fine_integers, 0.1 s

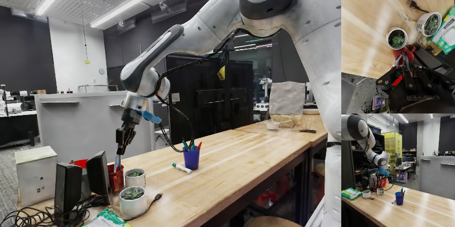R 612 261 142, 6 36 -93, -61 75 26, 15. Camera -26 547 358, 76 -64 -12, -65 -76 -4
61192,26125,14183,-9299,27754,4950,1457

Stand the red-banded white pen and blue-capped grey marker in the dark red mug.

61543,26594,13903,-9373,27364,5139,287
